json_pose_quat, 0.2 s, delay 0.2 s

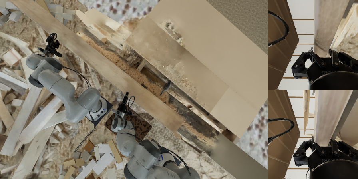R 246 246 29, 94 34 0, 0 0 -100, 62. L 241 1152 25, 94 35 1, 1 0 -100, 63. Camera 196 127 1094, 11 9 -99, 63 -78 0
{"right": {"position": [0.246, 0.246, 0.029], "rotation": [0.578, -0.578, 0.405, -0.408], "gripper": 0.062}, "left": {"position": [0.241, 1.152, 0.025], "rotation": [0.581, -0.579, 0.402, -0.406], "gripper": 0.063}}

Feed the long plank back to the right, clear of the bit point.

{"right": {"position": [0.246, 0.246, 0.027], "rotation": [0.576, -0.581, 0.406, -0.407], "gripper": 0.013}, "left": {"position": [0.242, 1.152, 0.026], "rotation": [0.582, -0.578, 0.402, -0.408], "gripper": 0.012}}
